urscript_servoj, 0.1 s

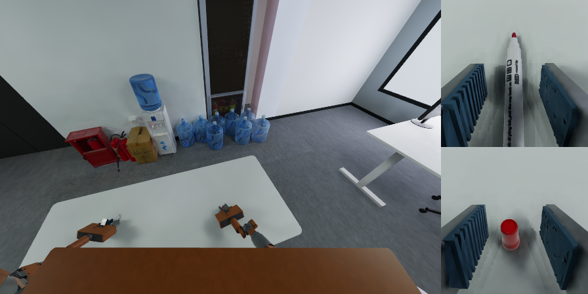R joints 113 -107 -76 -16 -50 -11 14, 469 -15 28, 71 32 -62, 41 -91 0, 37. L joints -87 -58 121 -22 -1 -36 -38, 377 704 20, 70 -8 -71, -11 -99 0, 37. Torso joints 457. Base. Camera 59 0 1025, 71 0 -70, 0 -100 0
servoj([1.9761, -1.8702, -1.3324, -0.2729, -0.8784, -0.1986, 0.2423]) # right
rq_move(148) # right
servoj([-1.5269, -1.0110, 2.1069, -0.3869, -0.0126, -0.6219, -0.6597]) # left
rq_move(147) # left
set_torso([0.457])
set_base([0.000, 0.000, 0.0000])

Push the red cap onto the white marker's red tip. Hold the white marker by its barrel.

servoj([1.9870, -1.8707, -1.2950, -0.2436, -0.8601, -0.2153, 0.1928]) # right
rq_move(149) # right
servoj([-1.5399, -1.0184, 2.1136, -0.3587, -0.0127, -0.6373, -0.6590]) # left
rq_move(150) # left
set_base([0.000, 0.000, -0.0001])
